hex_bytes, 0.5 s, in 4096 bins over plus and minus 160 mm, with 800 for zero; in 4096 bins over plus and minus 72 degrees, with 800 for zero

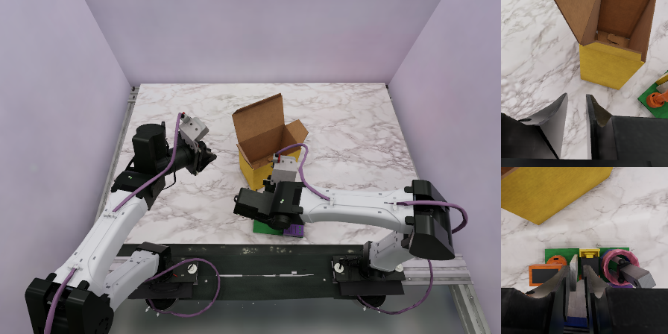R 80 707 288, 10 69 72, 99 -2 -13, 16. L -110 629 391, 69 36 63, 67 -1 -74, 20. Camera 848, 0 88 48, 100 0 0

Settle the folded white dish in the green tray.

8028068018037F4800CDB800800800800800800C59
